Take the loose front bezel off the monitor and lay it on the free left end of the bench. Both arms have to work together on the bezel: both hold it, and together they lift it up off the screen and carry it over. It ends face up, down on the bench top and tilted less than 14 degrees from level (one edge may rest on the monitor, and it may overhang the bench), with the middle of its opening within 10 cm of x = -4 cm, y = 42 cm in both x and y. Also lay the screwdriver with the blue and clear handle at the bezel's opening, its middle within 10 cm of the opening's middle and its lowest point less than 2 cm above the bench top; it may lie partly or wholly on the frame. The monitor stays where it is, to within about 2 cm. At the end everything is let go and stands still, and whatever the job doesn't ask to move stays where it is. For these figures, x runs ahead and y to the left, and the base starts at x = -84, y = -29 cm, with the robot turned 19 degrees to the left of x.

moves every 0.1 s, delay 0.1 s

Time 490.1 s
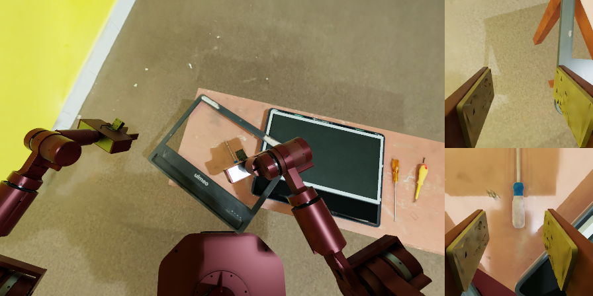C575 R518687282490598519590501543037e566618210 L420684312532587538585492448041e380616215 E500574

hold
hold
hold
hold
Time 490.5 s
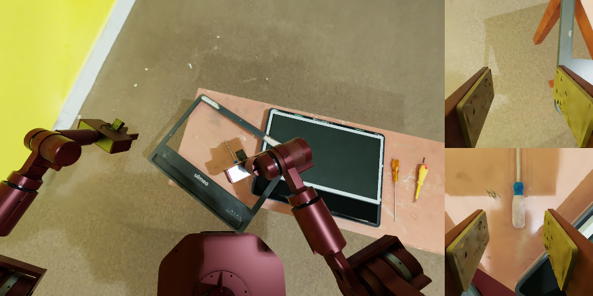C575 R518687282490598519590501543037e566618210 L420684312532587538585492448041e380616215 E500574

hold
hold
hold
hold
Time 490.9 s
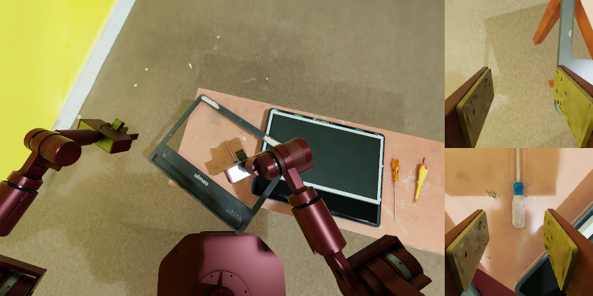C575 R518687282490598519590501543037e566618210 L420684312532587538585492448041e380616215 E500574

hold
hold
hold
hold
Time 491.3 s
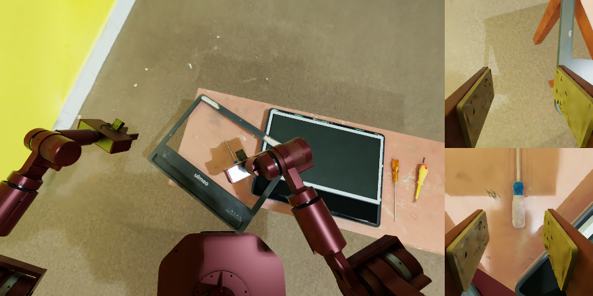C575 R518687282490598519590501543037e566618210 L420684312532587538585492448041e380616215 E500574

done
